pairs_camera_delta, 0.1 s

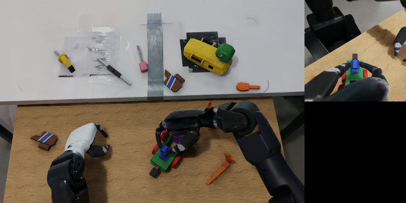R 33 126 880, -40 83 38, -82 -51 25, 18, tips 0 104 169, 1 142 185, -13 98 116, -31 103 119, -51 105 116. L -135 119 984, 67 13 73, -27 -87 41, 24, tips 37 93 173, 37 136 184, 37 94 119, 53 96 115, 70 102 111. Camera 905, 0 -42 -91

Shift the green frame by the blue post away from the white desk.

R: position x=+1 y=-3 z=+2 rotation rx=+0.8 ry=+0.0 rz=-0.2 grip=-18 | L: position x=+0 y=+0 z=+0 grip=+5 thumb thumb_x=+0 thumb_y=+1 thumb_z=+0 little little_x=+0 little_y=+0 little_z=+0
